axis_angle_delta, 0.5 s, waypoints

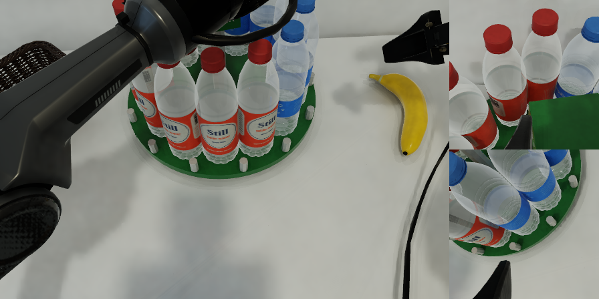R 349 -225 251, 43 52 -73, 43 -83 -34, 100. L 460 26 288, 82 7 -57, 9 -100 0, 84. Camera -8 10 587, 54 3 -84, -1 -100 -4

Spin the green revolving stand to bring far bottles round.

right position: 0.0 0.0 0.0; rotation: 0.60 0.09 0.79 0.1; gripper: 10.0
left position: -0.2 0.2 -0.1; rotation: 0.94 0.31 -0.17 1.2; gripper: 8.4
